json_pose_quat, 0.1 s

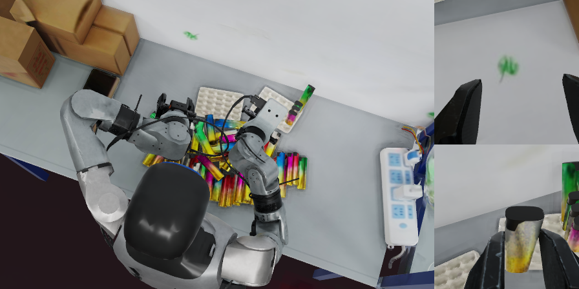R 364 -78 128, 87 -7 -49, -21 -95 -23, 19. L 306 127 149, 74 30 -60, -14 94 29, 49. Camera -75 -104 1261, 27 9 -96, 33 -94 0
{"right": {"position": [0.364, -0.078, 0.128], "rotation": [0.045, -0.850, 0.150, -0.503], "gripper": 0.019}, "left": {"position": [0.306, 0.127, 0.149], "rotation": [0.413, -0.004, 0.896, 0.166], "gripper": 0.049}}

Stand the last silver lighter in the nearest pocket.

{"right": {"position": [0.351, -0.106, 0.111], "rotation": [-0.073, -0.810, 0.093, -0.575], "gripper": 0.000}, "left": {"position": [0.298, 0.131, 0.145], "rotation": [0.390, -0.023, 0.907, 0.159], "gripper": 0.050}}
